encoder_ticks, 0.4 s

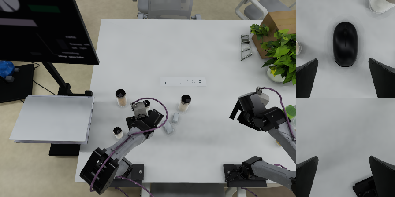R joints 25 64 64 -68 27 47, 220 -266 200, 50 -27 -82, -47 -89 0, 87. L joints -38 69 37 -36 -34 -51, 226 225 76, 59 25 -77, 35 -93 -3, 86. Camera -124 193 1064, 46 -1 -89, 0 -100 1
2335,2775,2778,1277,2355,2587,87,1620,2832,2467,1643,1666,1469,86

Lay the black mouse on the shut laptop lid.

2335,2775,2778,1277,2355,2587,87,1666,2897,2393,1821,1692,1515,87
